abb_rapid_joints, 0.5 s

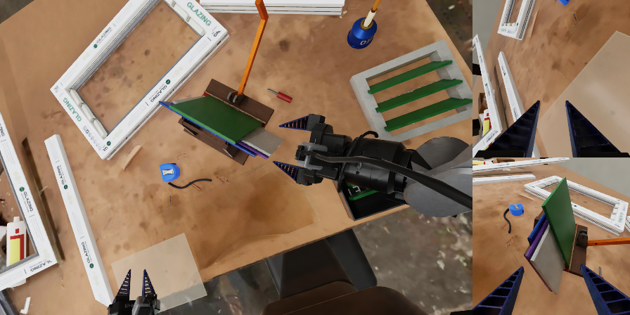R joints 74 -147 -32 -140 59 48 38, 332 -90 145, 57 71 -42, 81 -56 16, 82. L joints 5 106 -89 -135 -76 72 -1, 178 414 84, 82 3 -58, -47 -56 -69, 38. Camera 258 -78 692, 16 17 -97, -39 -89 -22
T_ROB_R: MoveAbsJ [73.7,-147.3,-31.6,-140.1,59.3,48.2,37.9], vmax, fine, tool0;
T_ROB_R: g_MoveTo 81.9;
T_ROB_L: MoveAbsJ [4.7,105.5,-88.9,-135.3,-75.7,72.1,-1.3], vmax, fine, tool0;
T_ROB_L: g_MoveTo 38.4;

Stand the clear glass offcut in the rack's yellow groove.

T_ROB_R: g_MoveTo 82.3;
T_ROB_L: MoveAbsJ [13.6,96.9,-96.8,-119.8,-95.0,86.8,2.1], vmax, fine, tool0;
T_ROB_L: g_MoveTo 37.8;
